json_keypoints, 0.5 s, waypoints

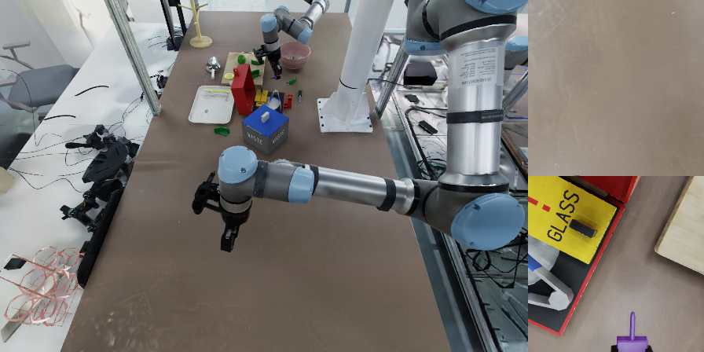R 346 -244 74, -17 -4 -98, 37 -93 -2, 25. L 475 804 275, 11 5 -99, -21 -97 -7, 87. Camera 377 1125 1005, 2 -58 -81, -100 -3 0
{"right": {"points": [367.2, -239.0, 191.8, 338.0, -223.3, 74.2, 354.9, -265.3, 73.2]}, "left": {"points": [461.2, 798.5, 394.6, 463.5, 752.2, 271.6, 486.1, 856.5, 279.3]}}

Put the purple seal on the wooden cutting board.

{"right": {"points": [392.1, -270.7, 159.7, 366.3, -264.7, 42.3, 368.8, -284.5, 42.4]}, "left": {"points": [461.2, 798.5, 394.6, 463.5, 752.2, 271.6, 486.1, 856.6, 279.3]}}
